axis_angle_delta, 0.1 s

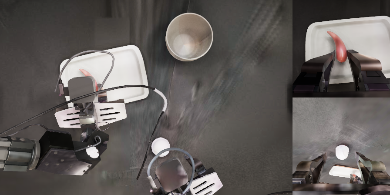R -153 -63 67, 41 21 -89, -51 86 -3, 68. L 31 126 30, 61 9 -79, 12 -99 -2, 20. Camera -2 0 719, 2 0 -100, 0 -100 0

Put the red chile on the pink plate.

right position: 1.8 0.9 -0.5; rotation: 1.00 -0.02 -0.03 1.4
left position: 0.5 0.4 -0.4; rotation: -0.87 -0.40 0.27 0.8; gripper: 0.0
